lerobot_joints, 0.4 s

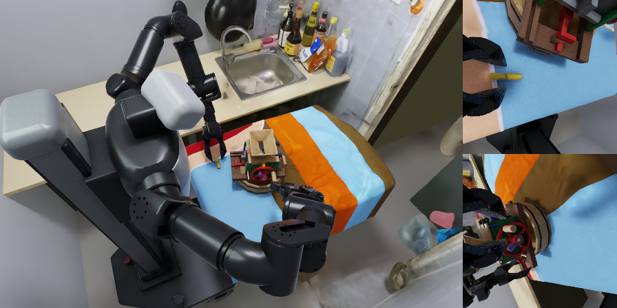R joints -136 -55 159 -113 90 -8 -33, 405 -143 193, 4 73 -68, -90 32 29, 39. L joints 56 135 8 -125 51 -1 -10, 263 158 39, -7 -50 -86, -99 15 0, 40. Camera 32 -555 1146, 23 53 -82, 92 -40 0
{"right_j1.pos": -135.9, "right_j2.pos": -54.7, "right_j3.pos": 159.0, "right_j4.pos": -112.7, "right_j5.pos": 89.6, "right_j6.pos": -8.2, "right_j7.pos": -33.2, "right_grip.pos": 43, "left_j1.pos": 56.0, "left_j2.pos": 135.2, "left_j3.pos": 8.1, "left_j4.pos": -125.4, "left_j5.pos": 51.5, "left_j6.pos": -0.5, "left_j7.pos": -9.9, "left_grip.pos": 43}

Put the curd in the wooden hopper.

{"right_j1.pos": -135.9, "right_j2.pos": -54.7, "right_j3.pos": 159.0, "right_j4.pos": -112.7, "right_j5.pos": 89.6, "right_j6.pos": -8.2, "right_j7.pos": -33.2, "right_grip.pos": 43, "left_j1.pos": 60.2, "left_j2.pos": 135.3, "left_j3.pos": 11.3, "left_j4.pos": -124.0, "left_j5.pos": 51.4, "left_j6.pos": 0.9, "left_j7.pos": -8.9, "left_grip.pos": 40}
